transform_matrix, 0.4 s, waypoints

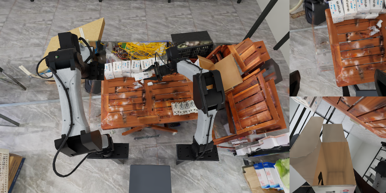R 374 48 151, -12 95 -30, -82 -26 -51, 37. L 271 278 304, 44 0 -90, 0 -100 -1, 98. Camera -136 36 883, 46 1 -89, 2 -100 0
right matrix: 0.561 -0.819 -0.121 0.374 -0.182 -0.265 0.947 0.048 -0.808 -0.509 -0.298 0.151; gripper: 0.037
left matrix: 0.897 -0.003 0.441 0.271 -0.006 -1.000 0.005 0.278 0.441 -0.007 -0.897 0.304; gripper: 0.098

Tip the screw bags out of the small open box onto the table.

right matrix: 0.834 -0.552 -0.028 0.372 -0.228 -0.390 0.892 0.066 -0.503 -0.737 -0.451 0.148; gripper: 0.033
left matrix: 0.897 -0.003 0.442 0.271 -0.006 -1.000 0.005 0.278 0.442 -0.007 -0.897 0.304
